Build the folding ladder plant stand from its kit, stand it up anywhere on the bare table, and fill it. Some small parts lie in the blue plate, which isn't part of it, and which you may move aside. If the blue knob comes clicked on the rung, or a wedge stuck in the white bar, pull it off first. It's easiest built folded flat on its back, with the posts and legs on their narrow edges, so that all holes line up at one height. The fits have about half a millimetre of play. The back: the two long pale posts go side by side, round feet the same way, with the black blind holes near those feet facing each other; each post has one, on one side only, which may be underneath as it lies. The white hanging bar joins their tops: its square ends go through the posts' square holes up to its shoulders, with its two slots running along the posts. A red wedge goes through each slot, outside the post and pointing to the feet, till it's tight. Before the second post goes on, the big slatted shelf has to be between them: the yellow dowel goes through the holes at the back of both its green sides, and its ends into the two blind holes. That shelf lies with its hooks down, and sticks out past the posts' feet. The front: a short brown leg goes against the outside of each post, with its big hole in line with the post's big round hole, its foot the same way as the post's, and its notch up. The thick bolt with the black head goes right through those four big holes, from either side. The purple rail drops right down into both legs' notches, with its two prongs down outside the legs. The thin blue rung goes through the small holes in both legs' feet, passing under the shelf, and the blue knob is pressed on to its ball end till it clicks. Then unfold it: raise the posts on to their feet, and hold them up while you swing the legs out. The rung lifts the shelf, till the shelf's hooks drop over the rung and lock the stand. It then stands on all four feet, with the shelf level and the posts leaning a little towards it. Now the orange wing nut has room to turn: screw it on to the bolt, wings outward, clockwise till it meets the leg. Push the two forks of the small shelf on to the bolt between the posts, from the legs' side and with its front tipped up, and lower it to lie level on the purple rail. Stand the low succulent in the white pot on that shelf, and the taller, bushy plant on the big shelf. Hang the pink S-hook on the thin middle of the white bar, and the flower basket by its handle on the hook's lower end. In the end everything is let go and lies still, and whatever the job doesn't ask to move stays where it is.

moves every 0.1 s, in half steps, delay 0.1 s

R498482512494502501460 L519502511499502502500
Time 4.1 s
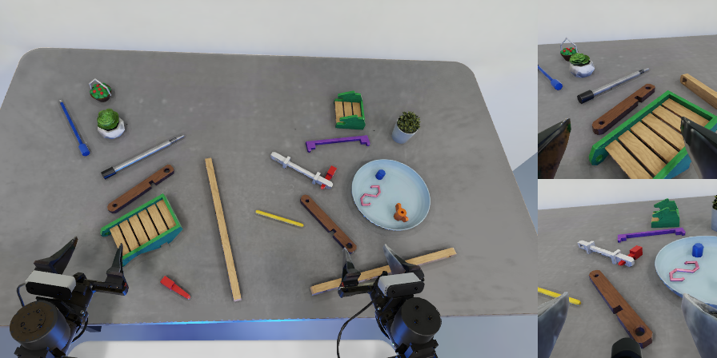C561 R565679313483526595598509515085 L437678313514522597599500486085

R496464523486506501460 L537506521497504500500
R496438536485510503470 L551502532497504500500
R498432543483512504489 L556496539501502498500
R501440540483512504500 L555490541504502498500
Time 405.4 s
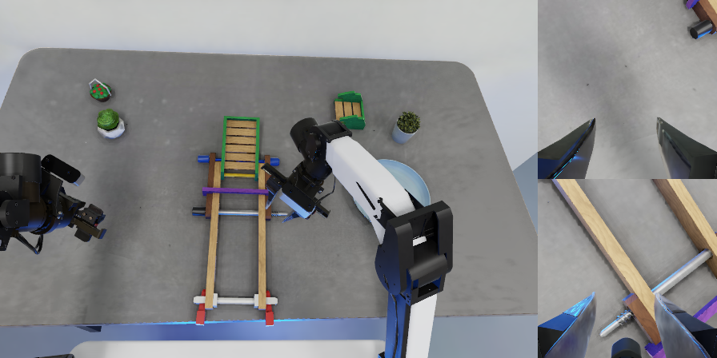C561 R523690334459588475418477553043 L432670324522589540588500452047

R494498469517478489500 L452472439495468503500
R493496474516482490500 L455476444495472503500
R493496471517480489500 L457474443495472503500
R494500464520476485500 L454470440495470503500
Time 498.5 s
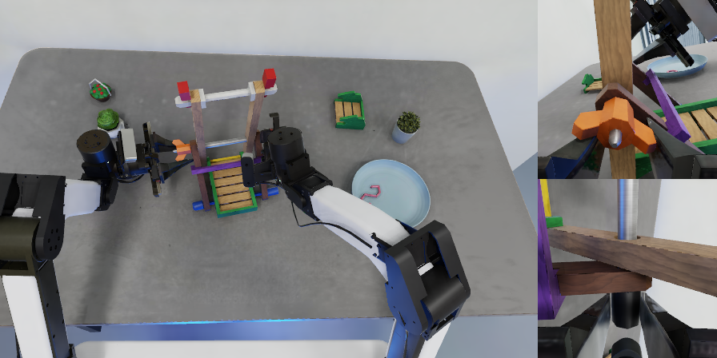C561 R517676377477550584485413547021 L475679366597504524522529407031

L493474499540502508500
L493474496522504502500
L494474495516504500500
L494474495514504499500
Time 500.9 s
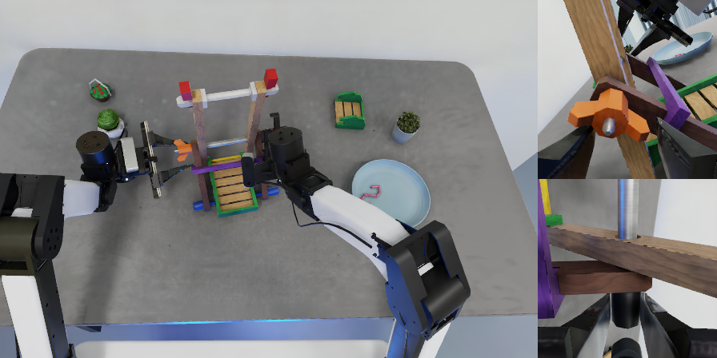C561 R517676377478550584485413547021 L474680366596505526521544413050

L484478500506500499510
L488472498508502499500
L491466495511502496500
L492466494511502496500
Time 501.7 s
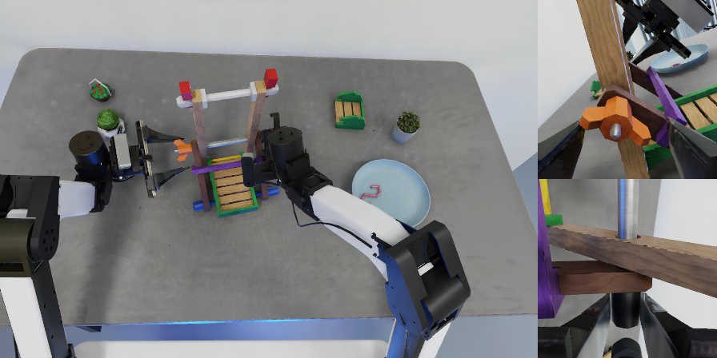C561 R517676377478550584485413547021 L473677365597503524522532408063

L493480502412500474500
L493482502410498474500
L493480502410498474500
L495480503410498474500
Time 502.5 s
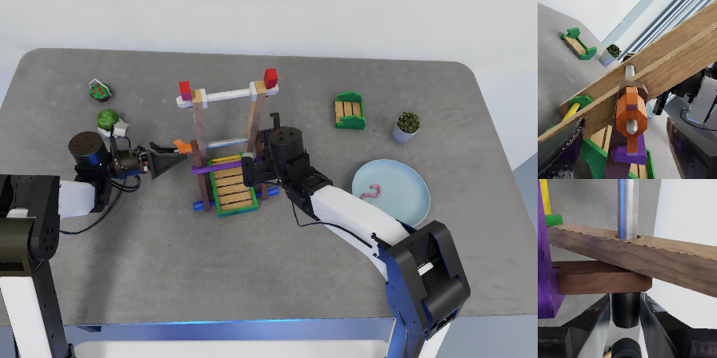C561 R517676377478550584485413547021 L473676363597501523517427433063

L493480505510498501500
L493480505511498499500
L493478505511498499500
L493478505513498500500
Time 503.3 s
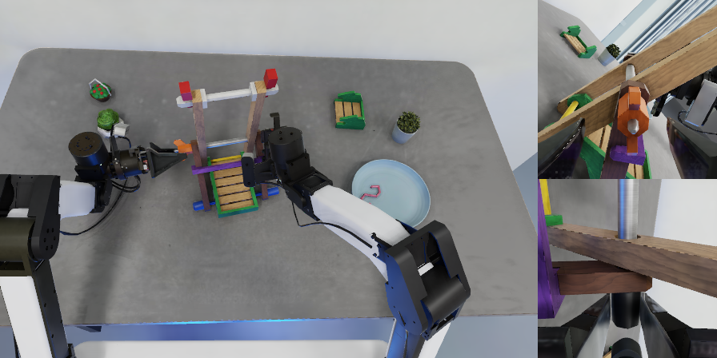C561 R517676377478550584485413547021 L473676363597501523516426435063

L493478505513498500500
L493478505513498500500
L493478505513498500500
L493478505513498500500
L493482505510498501500
L496488502507500501500
L499496502
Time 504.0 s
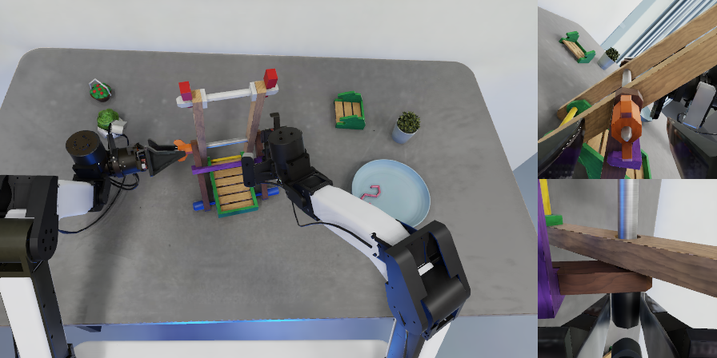C561 R517676377478550584485413547021 L472674364597500524517428432063

hold
hold
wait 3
L503498503498502499495
L508498506496504499495
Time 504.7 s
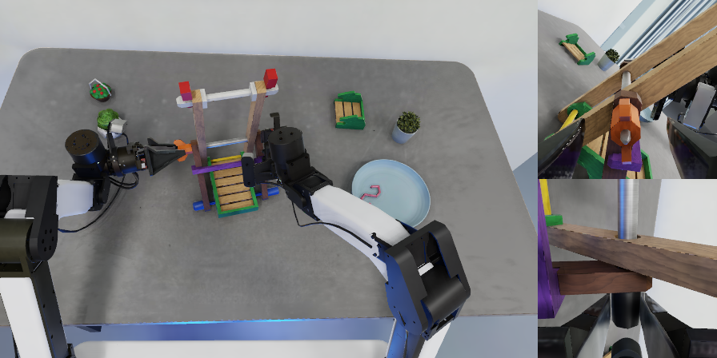C561 R517676377478550584485413547021 L472674364597500524517429431062

L506500505496504499495
L506502499496502499495
L503504497497500500495
L501502498498500499495
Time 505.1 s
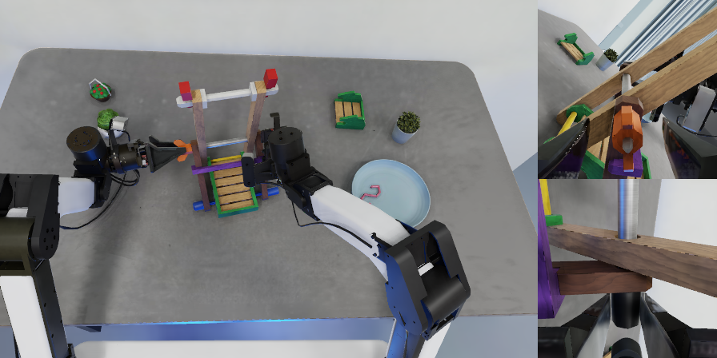C561 R517676377478550584485413547021 L473673365597500523516429432055

L501500498498500499495
L501500498498500499495
L501502498497500500495
L501502498500500500495
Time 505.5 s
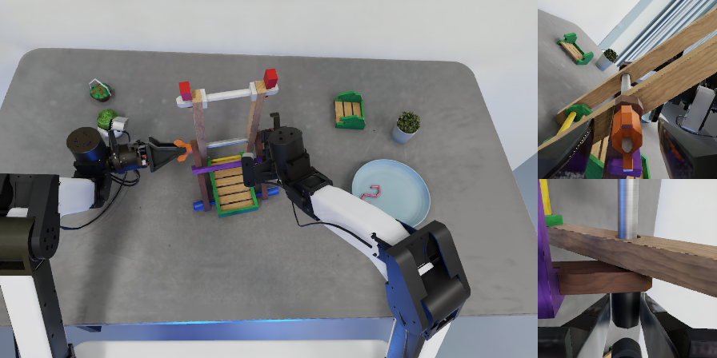C561 R517676377478550584485413547021 L473673365597500523515428432048

L501502498500500500495
L501500498500500500495
L501500498500500500495
L501502498500500500495
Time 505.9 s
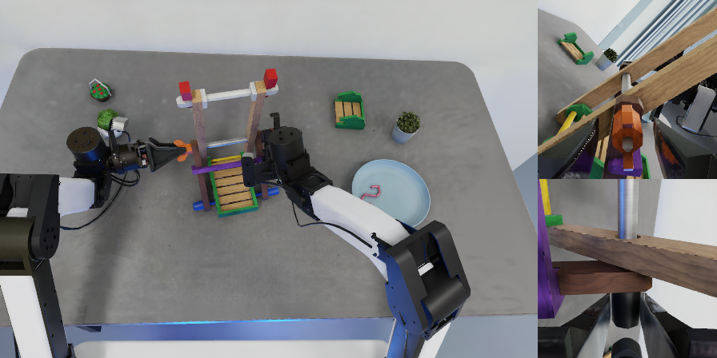C561 R517676377478550584485413547021 L473673365597500523516428432040

L501502498500500500495
L501500498500500500495
L501500498500500500495
L501500498500500500495
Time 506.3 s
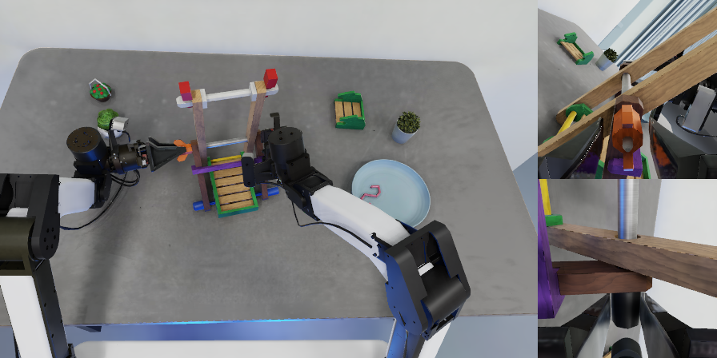C561 R517676377478550584485413547021 L473673365597500523516428432034

L501500498500500500495
L501502498500500500495
L501500498500500500495
L501500498500500500495
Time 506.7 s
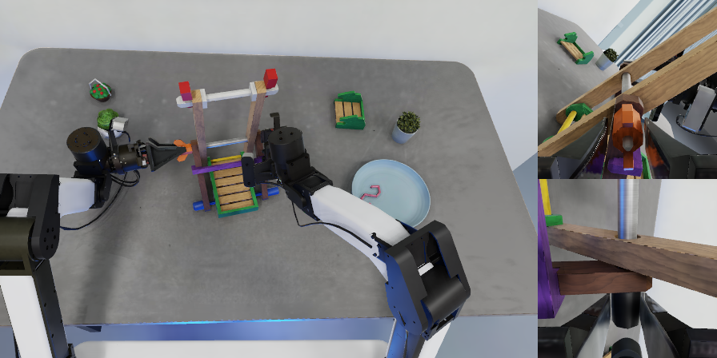C561 R517676377478550584485413547021 L473674365597500523516428432027

L503500500500500500495
L503500500500500500495
L500500500500500500495
L500500500500500500495
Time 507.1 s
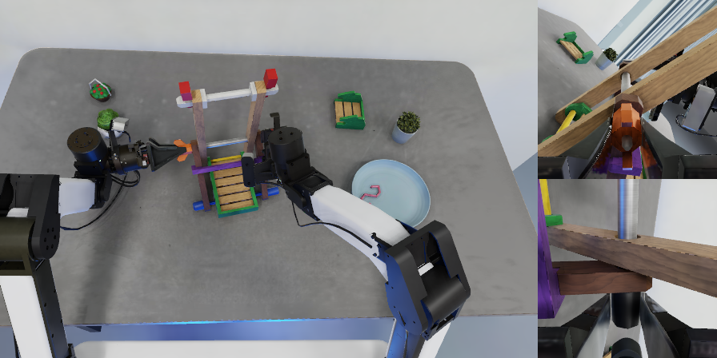C561 R517676377478550584485413547021 L473674365598500522515428432021

L500500500500500500495
L500500500500500500495
L500500500500500500508
hold
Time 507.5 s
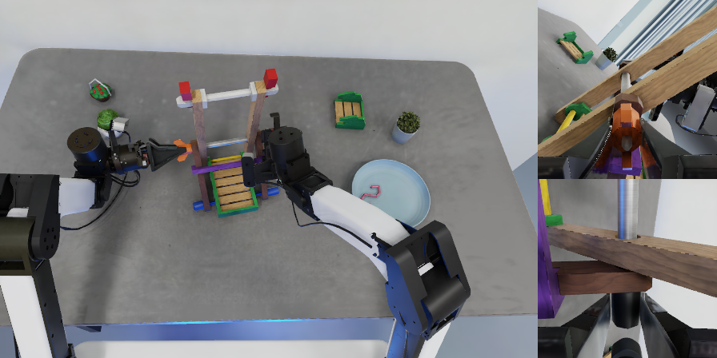C561 R517676377478550584485413547021 L473674365598500522515428432021

hold
hold
L502500501515500504500
L502500501532500509500
L502500501558500515500
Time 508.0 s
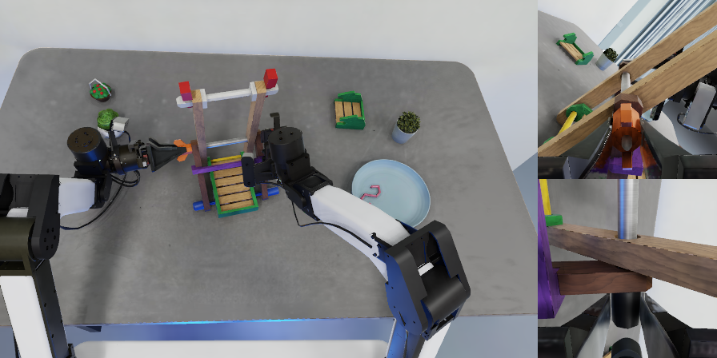C561 R517676377478550584485413547021 L473674365598500522516432428021

L502500501580500520500
L502500501591500522500
L502500501596500523500
L502500501596498523500
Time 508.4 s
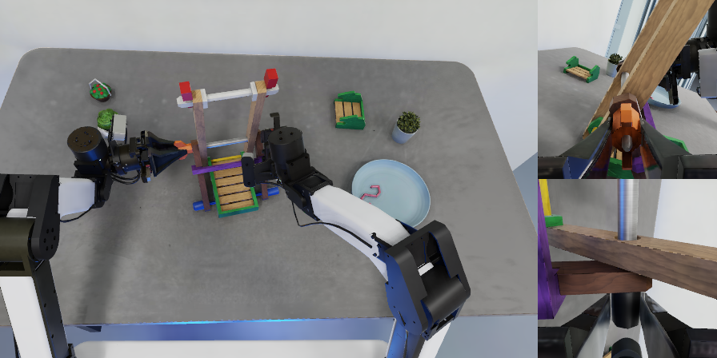C561 R517676377478550584485413547021 L473674365598501522522474406021

L502500501596498523500
L500500500562498516500
L499500502528500507500
L499502502506500502500
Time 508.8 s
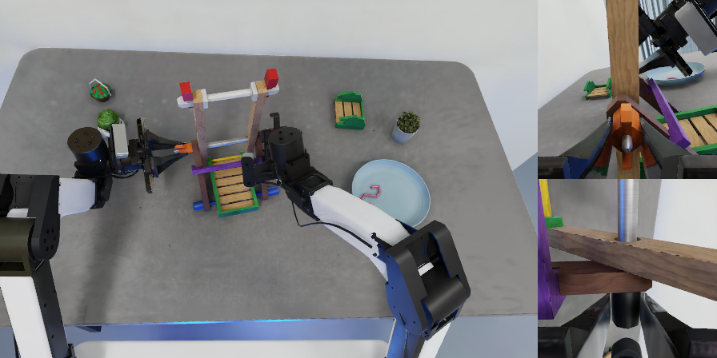C561 R517676377478550584485413547021 L473674366597501523522523405021

hold
hold
hold
L500500503513498503500
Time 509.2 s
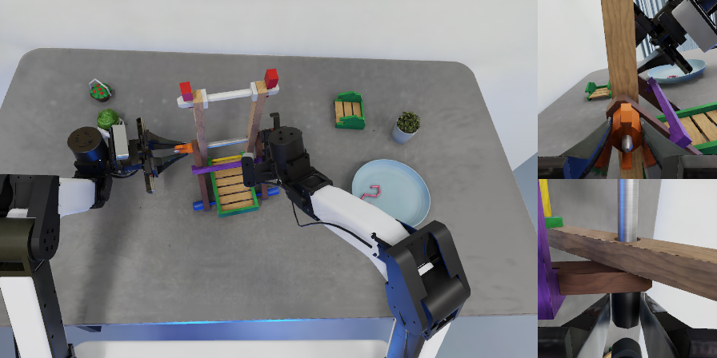C561 R517676377478550584485413547021 L473675366597501523521525406021

L502500501530498507500
L502500501557498513500
L500500503574498518500
L500500503584498521500
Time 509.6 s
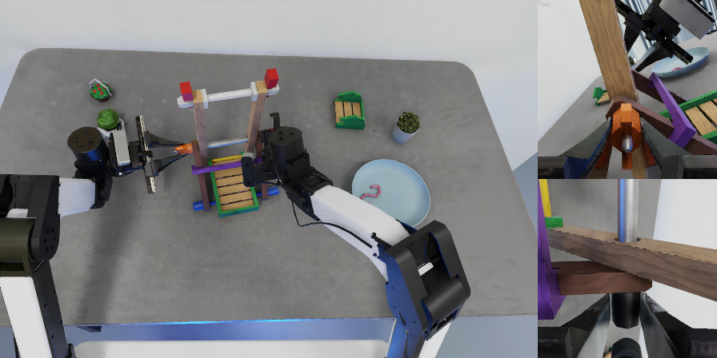C561 R517676377478550584485413547021 L473675366597501523520547414021

L499500502587498521500
L499502502557498513500
L499500502526498506500
L499500502506498502500
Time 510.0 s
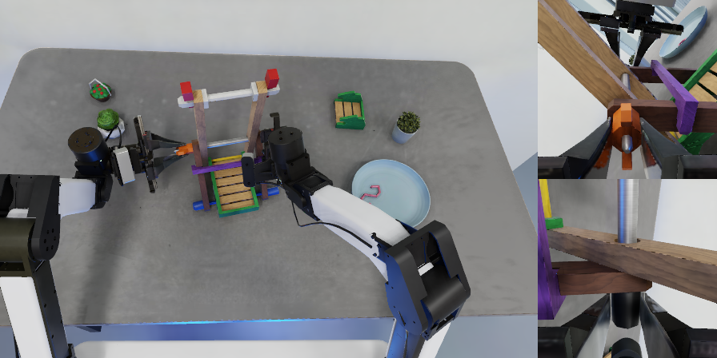C561 R517676377477550584485413547021 L473674366597501523513580441021

hold
hold
hold
hold
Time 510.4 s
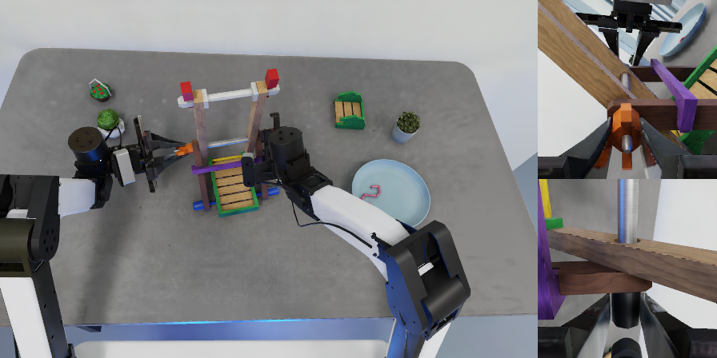C561 R517676377477550584485413547021 L473674366597501523513581443021

L500500503516498503500
L502502501532500509500
L500500503558500515500
L500500503576498519500
L502500501584498521500
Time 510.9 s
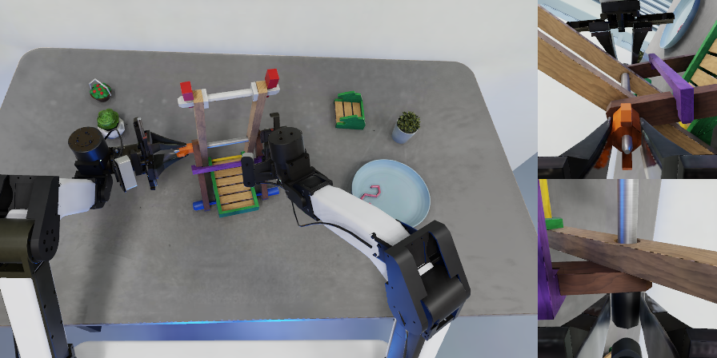C561 R517676377477550584485413547021 L473674367597501524508593463021

L500500503587498521500
L499500502558500515500
L499500502529500506500
L499500502509500502500
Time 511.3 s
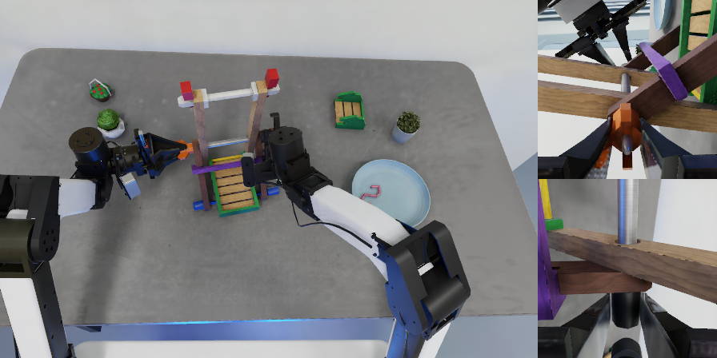C561 R517676377477550584485413547021 L473674367597501525498600503021

hold
hold
hold
L499500502535500508500
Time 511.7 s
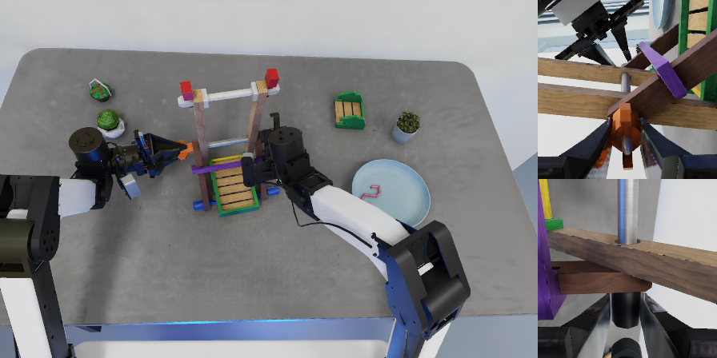C561 R517676377477550584485413547021 L473674367597501525498600505021

L499500502568500515500
L499500502557500513500
L500500500530500507508
L500500500510500503500
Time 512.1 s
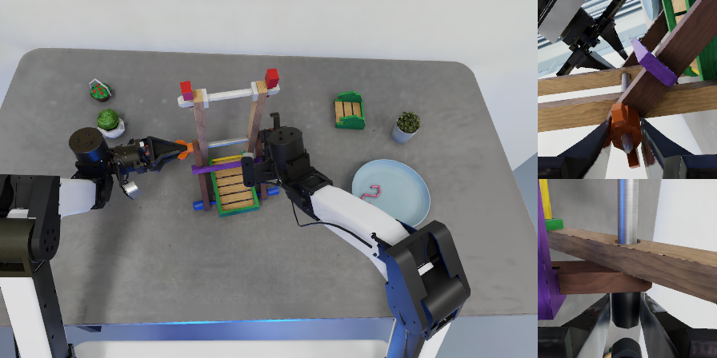C561 R517676377477550584485413547021 L473673368597500525491594532023

hold
hold
hold
hold
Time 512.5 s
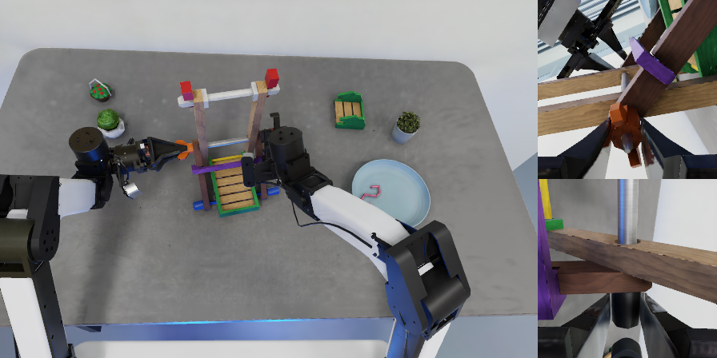C561 R517676377477550584485413547021 L473673368597501525490593535023

R500500500500500500518 L500500500500500500539
R500500500500500500518 L500500500500500500539
R500500500500500500515 L501500498498500499527
L501500498498500499507
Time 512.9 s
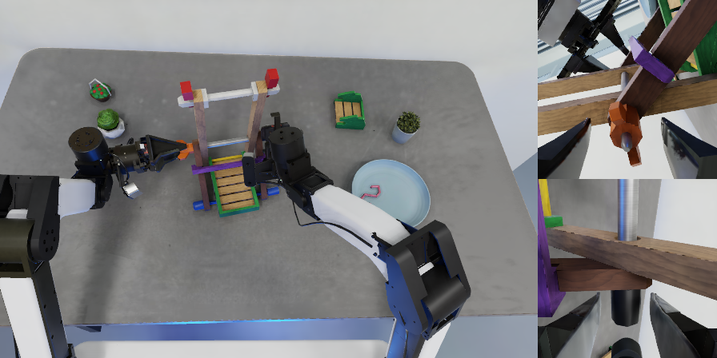C561 R518676378478550584485413547037 L473673368597501525490593535057

hold
L501504498
L501504498
R501490483
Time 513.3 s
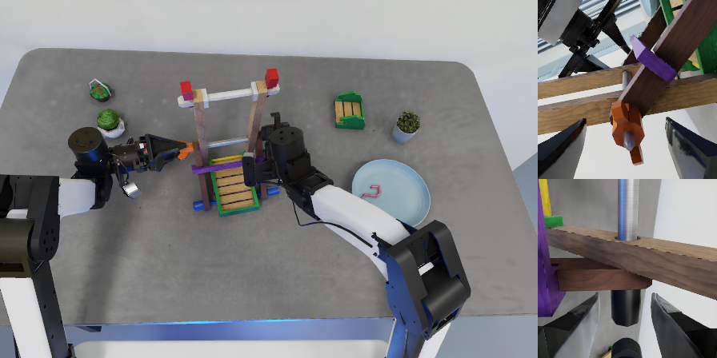C561 R518676378478550584485413547038 L473673368597500525490593535061

R507478467
R510466456
R512462455
R513468453
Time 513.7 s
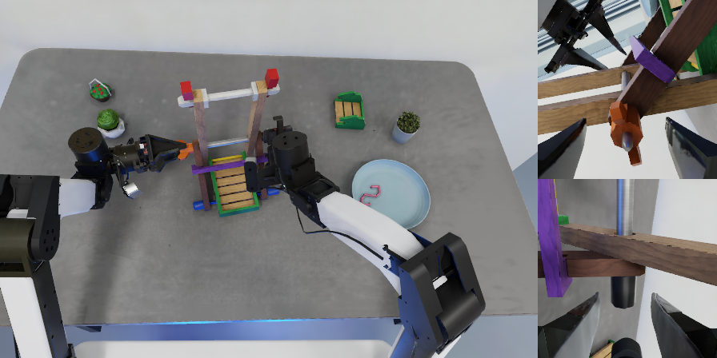C561 R519672372477549584484413547038 L473673368597500525490593535061

R514470452
R523484472497508510540
R532498493497514519540
R542516515495522527534
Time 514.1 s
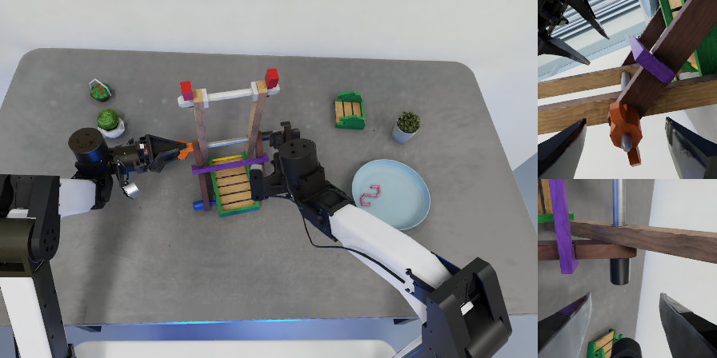C561 R522668365478549584488413548060 L473673368597500525491593535061

R548518527496526536515
R546522533498526540506
R544528532495526540500
R543528533495526540500
